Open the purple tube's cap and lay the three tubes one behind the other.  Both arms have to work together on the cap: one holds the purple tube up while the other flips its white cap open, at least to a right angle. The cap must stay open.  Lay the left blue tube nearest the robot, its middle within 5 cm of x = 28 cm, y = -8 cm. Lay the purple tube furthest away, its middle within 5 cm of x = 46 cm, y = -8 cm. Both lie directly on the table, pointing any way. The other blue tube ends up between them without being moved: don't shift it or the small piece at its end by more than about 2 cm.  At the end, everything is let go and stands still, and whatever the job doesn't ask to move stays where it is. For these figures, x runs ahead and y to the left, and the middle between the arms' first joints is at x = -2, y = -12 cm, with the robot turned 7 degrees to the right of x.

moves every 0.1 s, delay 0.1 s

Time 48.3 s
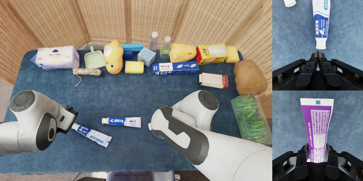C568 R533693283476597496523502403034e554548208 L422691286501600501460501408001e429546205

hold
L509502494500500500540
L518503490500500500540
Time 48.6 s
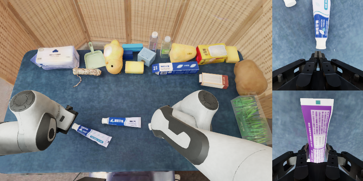C568 R533693283476597496523502403034e554548208 L422691286501600501460501408005e429546205

L525504485499500501540
L530504481499499501540
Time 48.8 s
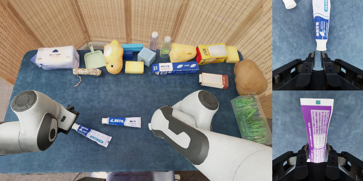C568 R533693283476597496523502403034e554548208 L424692285501600500459500409022e430546206

L532504479500499501540
L532502478501499501540
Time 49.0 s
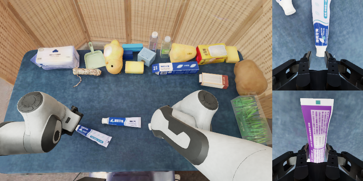C568 R533693283476597496524502403034e554548208 L429693283500600498459499409039e430546206

L531501478502498501540
L530500478502498501531
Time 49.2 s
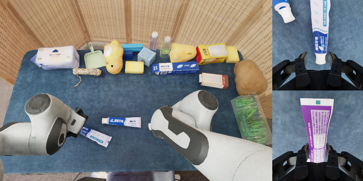C568 R533693283476597496524502403034e554548208 L432694281500600498459498409051e431546205

L521512482502498501523
L512524487503498500514
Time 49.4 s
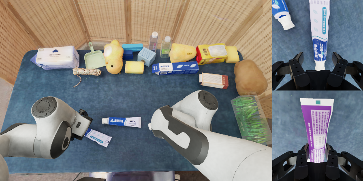C568 R533693283476597496524502403034e554548208 L437695279500600498459498409073e432546205

L505530491502498500506
L502534493
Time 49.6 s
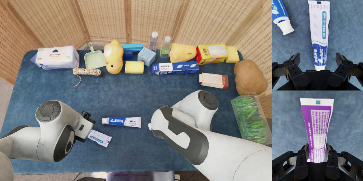C568 R533693283476597496524502403034e554548208 L438697278500600499459499409078e432546207

L501530495
L501526497
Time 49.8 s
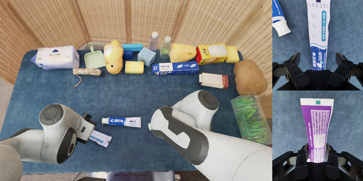C568 R533693283476597496524502403034e554548208 L439703277500600499460499408078e434547213

L501522499
L501519501
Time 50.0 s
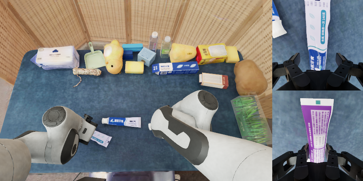C568 R533693283476597496524502403034e554548208 L438705276500600499460499408078e435548217

L501513502501500500460
L502508503501500500460
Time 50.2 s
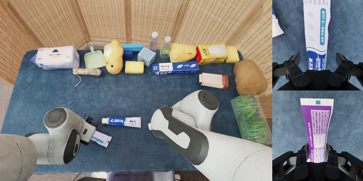C568 R533693283476597496524502403034e554548208 L438708276500600499461499408076e436549221

L502504503501500500460
L502501503501500500460
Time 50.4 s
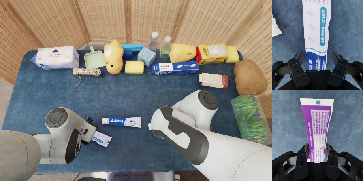C568 R533693283476597496524502403034e554548208 L438709276499600498460498408057e437550223

L503500502501500500460
L503500501501500500460
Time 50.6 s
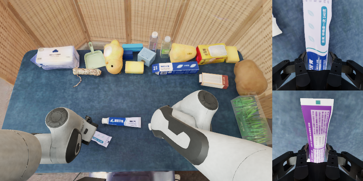C568 R533693283476597496524502403034e554548208 L438709276499600499460499408040e437550223

L502501499501500500460
L501501499501500500461
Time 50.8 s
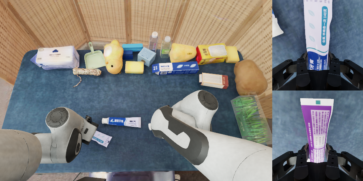C568 R533693283476597496524502403034e554548208 L438709277499600499460499408039e437550223

L501501499501500500461
hold
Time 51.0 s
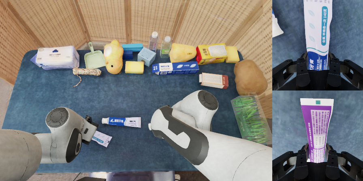C568 R533693283476597496524502403034e554548208 L438709277499600499460499408039e437550223

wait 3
L501483499
L501466499
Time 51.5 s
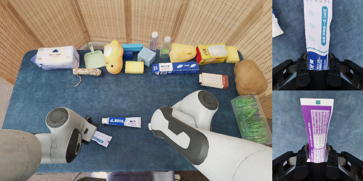C568 R533693283476597496524502403034e554548208 L438709277499600499460499408039e437549223

L501447498
L502432497
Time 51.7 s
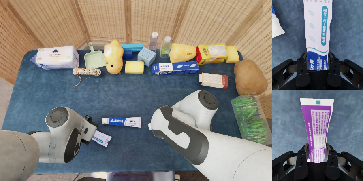C568 R533693283476597496524502403034e554548208 L438707277499600499459499409039e436549220

L501441496
L499456494
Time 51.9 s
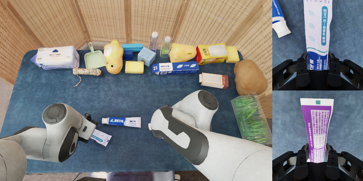C568 R533693283476597496524502403034e554548208 L440697278500600499458499409039e433546208

L496475491
L494488489
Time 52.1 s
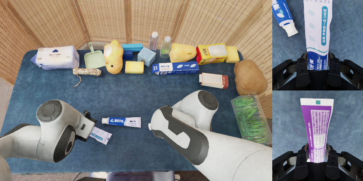C568 R533693283476597496524502403034e554548208 L440693279500600501458501409039e431545203

L493494489498498501490
L492494491498498501490
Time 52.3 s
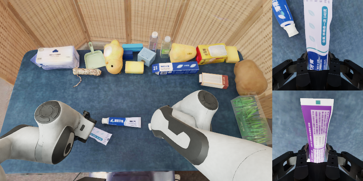C568 R533693283476597496524502403034e554548208 L441693278501600501458501409039e430545201

L492493493
L493493494
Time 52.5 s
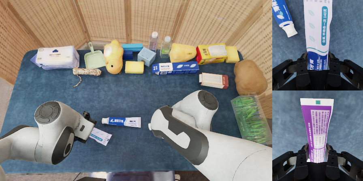C568 R533693283476597496524502403034e554548208 L440693278501600501459501409039e430545201

L494493494
L494493494
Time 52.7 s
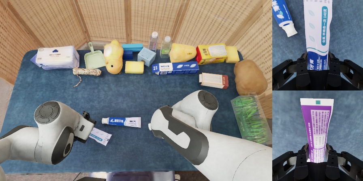C568 R533693283476597496524502403034e554548208 L440693278501600501459501409039e430545201

L494493494
L494493494
L494493495
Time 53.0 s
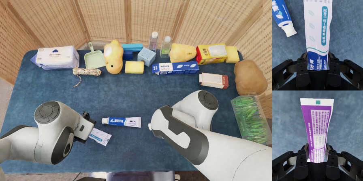C568 R533693283476597496524502403034e554548208 L440693277501600500459500409039e430545200

L496493497
L498495498
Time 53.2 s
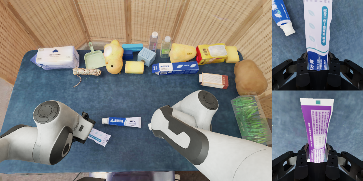C568 R533693283476597496524502403034e554548208 L439692277500600499459499409039e430545199

L499498498
L499499497
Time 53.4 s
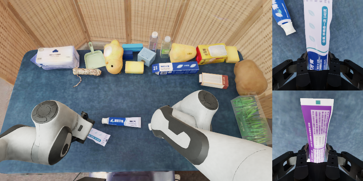C568 R533693283476597496524502403034e554548208 L439691277500600500460500408039e429545198

L499500497
L499500498
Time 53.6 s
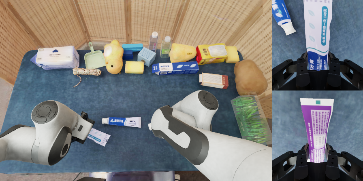C568 R533693283476597496524502403034e554548208 L439691277500600500460500408039e429545197

hold
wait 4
R491496505499501505490 L514500494500494500490
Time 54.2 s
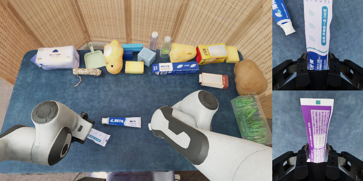C568 R533693283476597496524502403034e554548208 L439691277500600499460500408039e429545197

R482493511499503509490 L529502490500489500490
R483493511499502508490 L529502491500491500490
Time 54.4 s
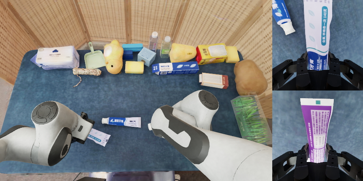C568 R532693283473596495523502403034e554548208 L439691276500600499463499407039e430545197

R480492515499502510490 L539502489500489500490
R477493517498503511490 L544503489501487499490
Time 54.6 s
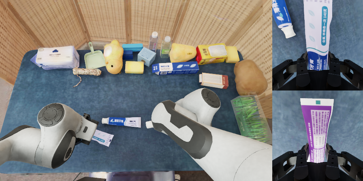C568 R529691285468595496521503402034e554548208 L443692274499600499468499405039e430545196

R474494519497503513490 L550503488501485499490
R473495521497504513490 L554504486501483498490
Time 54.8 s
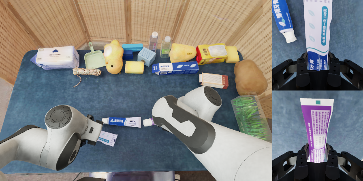C568 R525689287462592496520503402034e554548208 L448692273498600499474498403039e431545196

R472496522497504514490 L555504486501483498490
R472497521497504513490 L554505487501483498490
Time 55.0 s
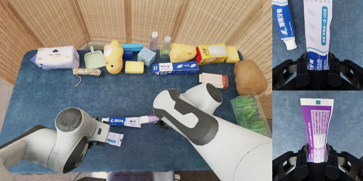C568 R521686289455589496517504402034e554549209 L455692270498600499482498402039e433545196

R470497522496504515490 L552512488501484498490
R469496524496504516490 L552518488501484498490
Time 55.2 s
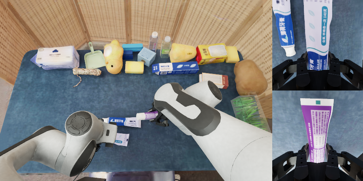C568 R515684293446584496514504401034e553550212 L463692268497600499492499400039e435545196

R473498522496503513490 L544521491501487498490
R472498524496504514490 L536532493500491498490
